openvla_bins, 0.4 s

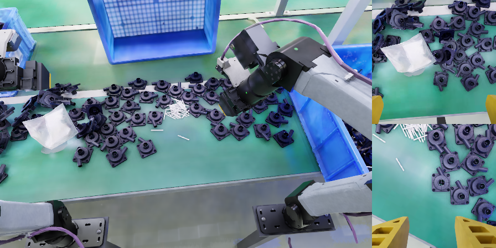R 125 -54 630, -23 22 95, 83 -47 31, 38. L -375 -90 544, 1 11 99, 100 -6 0, 93. Camera 719, 0 -55 -84

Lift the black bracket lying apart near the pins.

55 154 154 126 105 91 104 128 128 128 128 128 128 255
